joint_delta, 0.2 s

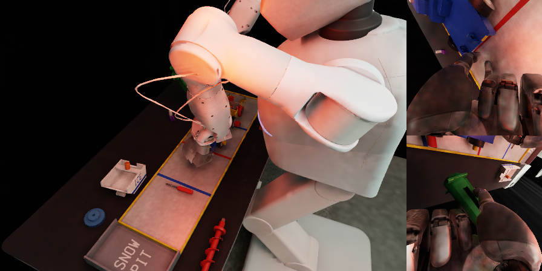R joints 135 -26 -71 109 -13 -34 -15, 478 -162 177, 9 42 -90, -80 58 19, 42, tips -57 -67 199, -54 -121 200, -28 -77 96, -8 -81 90, 9 -89 81. L joints 119 -3 -68 108 61 -39 0, 365 37 39, 1 -64 -77, 16 76 -63, 16, tips -50 80 193, -49 105 193, -29 79 95, -10 81 92, 9 87 82. Camera 94 682 765, 27 -68 -68, -93 -36 0

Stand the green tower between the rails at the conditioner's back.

R509421478491442503533458i500500500m500500500 L500500500500500500500502t500500500r500500500l500500500
